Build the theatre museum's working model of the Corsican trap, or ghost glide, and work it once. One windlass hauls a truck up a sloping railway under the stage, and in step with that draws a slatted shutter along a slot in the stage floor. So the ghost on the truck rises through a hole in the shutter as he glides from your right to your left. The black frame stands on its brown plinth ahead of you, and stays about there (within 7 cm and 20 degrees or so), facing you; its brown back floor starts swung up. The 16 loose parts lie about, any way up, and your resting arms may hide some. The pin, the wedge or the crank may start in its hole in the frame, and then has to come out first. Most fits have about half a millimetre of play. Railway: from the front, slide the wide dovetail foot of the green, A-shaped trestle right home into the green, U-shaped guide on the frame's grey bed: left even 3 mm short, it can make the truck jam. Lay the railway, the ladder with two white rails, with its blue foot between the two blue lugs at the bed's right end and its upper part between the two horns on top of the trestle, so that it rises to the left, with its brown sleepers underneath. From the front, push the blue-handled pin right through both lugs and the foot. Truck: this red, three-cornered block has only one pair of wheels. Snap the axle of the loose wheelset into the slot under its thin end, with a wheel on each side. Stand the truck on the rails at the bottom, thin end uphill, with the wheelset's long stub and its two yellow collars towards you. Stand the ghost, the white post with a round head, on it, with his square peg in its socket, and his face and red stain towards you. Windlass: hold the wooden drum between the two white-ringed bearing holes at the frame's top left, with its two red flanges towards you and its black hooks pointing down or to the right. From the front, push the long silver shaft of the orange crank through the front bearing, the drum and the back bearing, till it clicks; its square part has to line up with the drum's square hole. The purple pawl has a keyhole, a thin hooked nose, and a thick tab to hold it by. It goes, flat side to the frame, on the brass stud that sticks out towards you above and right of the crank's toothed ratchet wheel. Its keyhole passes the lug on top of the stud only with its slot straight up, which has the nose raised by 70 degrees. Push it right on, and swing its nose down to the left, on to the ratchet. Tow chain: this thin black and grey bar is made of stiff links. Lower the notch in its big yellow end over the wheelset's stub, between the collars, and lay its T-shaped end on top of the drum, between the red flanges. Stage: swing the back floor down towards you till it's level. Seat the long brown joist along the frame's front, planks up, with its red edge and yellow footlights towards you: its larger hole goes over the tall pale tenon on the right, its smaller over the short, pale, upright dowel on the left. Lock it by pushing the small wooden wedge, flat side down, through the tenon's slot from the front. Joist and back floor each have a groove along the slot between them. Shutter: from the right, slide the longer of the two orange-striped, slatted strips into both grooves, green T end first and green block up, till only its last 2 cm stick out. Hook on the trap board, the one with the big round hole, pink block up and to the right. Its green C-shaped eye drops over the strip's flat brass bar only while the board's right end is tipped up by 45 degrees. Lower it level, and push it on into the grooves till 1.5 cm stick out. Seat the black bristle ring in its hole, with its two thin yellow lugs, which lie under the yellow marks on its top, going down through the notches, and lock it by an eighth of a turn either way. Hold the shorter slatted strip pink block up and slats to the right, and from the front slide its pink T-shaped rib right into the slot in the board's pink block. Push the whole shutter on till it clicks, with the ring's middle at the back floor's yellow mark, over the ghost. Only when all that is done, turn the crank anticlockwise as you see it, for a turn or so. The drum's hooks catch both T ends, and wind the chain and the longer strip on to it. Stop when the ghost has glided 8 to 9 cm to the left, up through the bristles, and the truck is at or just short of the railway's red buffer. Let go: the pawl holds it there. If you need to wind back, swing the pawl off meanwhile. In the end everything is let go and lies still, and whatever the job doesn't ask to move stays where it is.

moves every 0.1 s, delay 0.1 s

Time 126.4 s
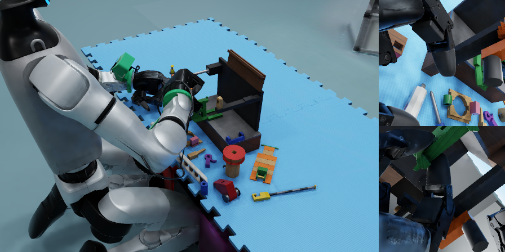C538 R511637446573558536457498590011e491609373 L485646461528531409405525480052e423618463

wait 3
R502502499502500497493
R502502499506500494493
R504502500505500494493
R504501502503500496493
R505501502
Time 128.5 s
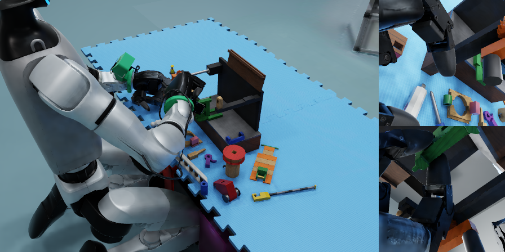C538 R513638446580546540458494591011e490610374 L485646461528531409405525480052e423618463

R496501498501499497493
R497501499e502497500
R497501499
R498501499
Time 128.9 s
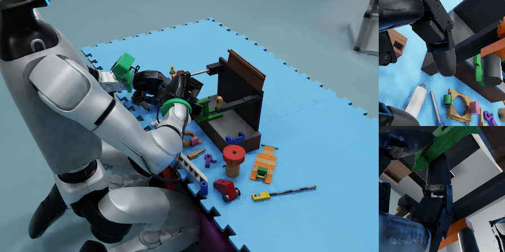C538 R513638446581543541457495590011e489610374 L485646461528531409405525480052e423618463

R498501499
hold
hold
hold
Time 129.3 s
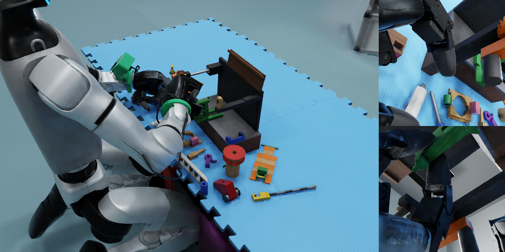C538 R513638446581543541457495590011e490610374 L485646461528531409405525480052e423618463

hold
hold
R501500501500500499493
R502500502501501499493
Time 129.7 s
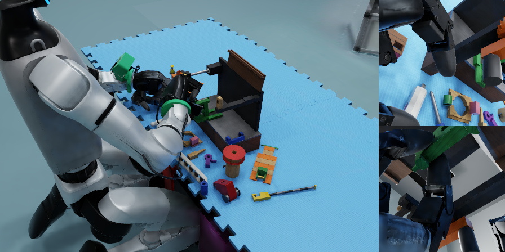C538 R512638446581543541457494590011e490610374 L485646461528531409405525480052e423618463

R504500503
R505500503
R504500502
R502500502e504496504
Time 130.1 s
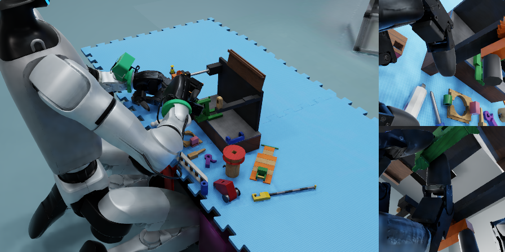C538 R513638446581542541458494590011e490610374 L485646461528531409405525480052e423618463

R501500501e504496503
hold
hold
hold
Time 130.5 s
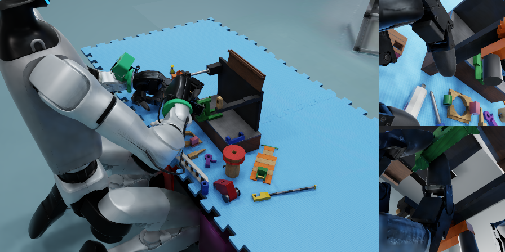C538 R514638446581542541458494590011e490609375 L485646461528531409405525480052e423618463

R502500502
R503500502499499501493
R503500502
hold
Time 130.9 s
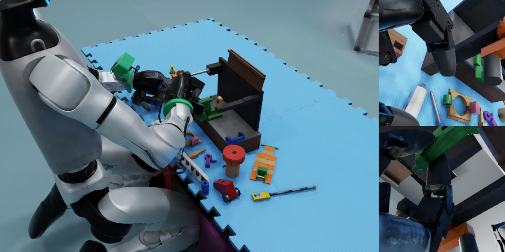C538 R514638447581542541457494590011e491609375 L485646461528531409405525480052e423618463

hold
hold
hold
hold
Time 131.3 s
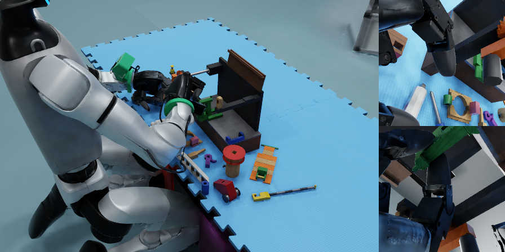C538 R514638447581542541457494590011e491609376 L485646461528531409405525480052e423618463

hold
hold
R499500500500500500514
R499500500500500500513
R500500500500500500509
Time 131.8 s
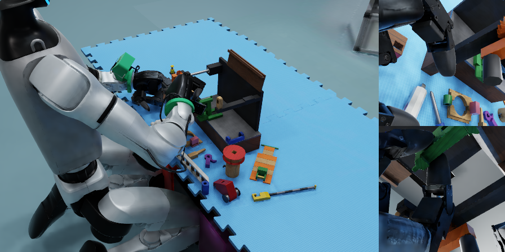C538 R514638447580543541457495590012e491609376 L485646461528531409405525480052e423618463

R500499500501500499505
R501498500501500499505
R501498500501500499505
R501499500501500499505
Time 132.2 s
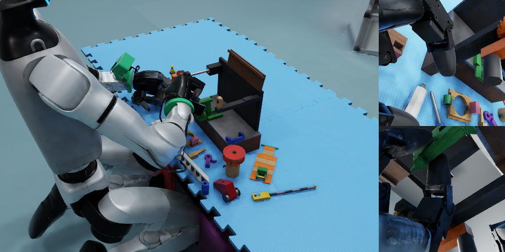C538 R514639447580543541457495590013e491609376 L485646461528531409405525480052e423618463

hold
hold
hold
hold
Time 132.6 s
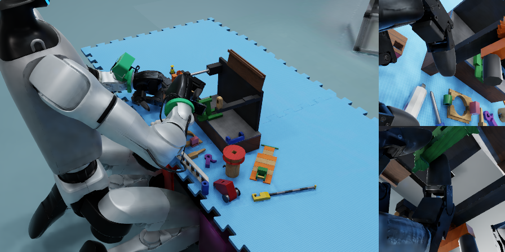C538 R514638447581543541457494590013e491609376 L485646461528531409405525480052e423618463

R495498497 L497503496504504502460
R490495494 L494505492509508504460
R487493492500500501500 L491508488512512505460
R486493492501500502500 L491508487512512505472
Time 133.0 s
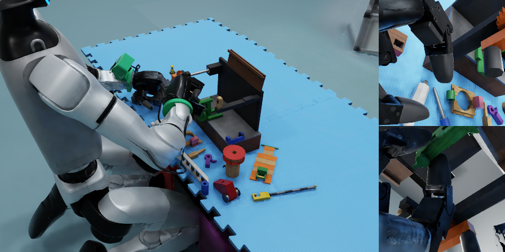C538 R512637445581543540458495590014e491608373 L483647459520539410403523488017e422617464

R489493491502500504500 L491508487512512505484
R492493490503501504500 L491508488513512505500
R496488487504503506500 L491508489512512505500
R499483486506504507500e504490485 L491508490512511504500
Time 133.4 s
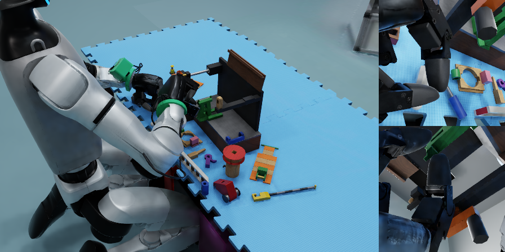C538 R509636441579545540459491591014e491607369 L479649455505552415402518506000e420616465

R506474487507507506500e506486486 L490508491512511504500
R510470489506508506500 L490508491512511504500
R515467494505509505500 L491507492511510503500
R521463497505510503500 L492506492510509503500
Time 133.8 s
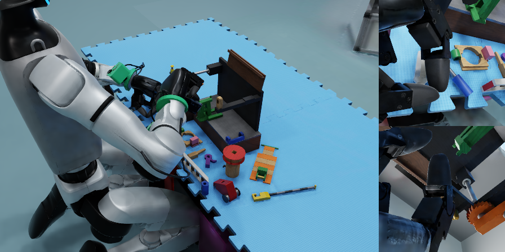C538 R513627437580548536468483593014e493603365 L476652452492563423403512521000e418616466

R526464501505511502500 L492505493510509502500
R528466500503512502500 L493505493510509502500
R530472497502512503500 L493504493510509501500
R532477494501513503500 L493504493510509501500
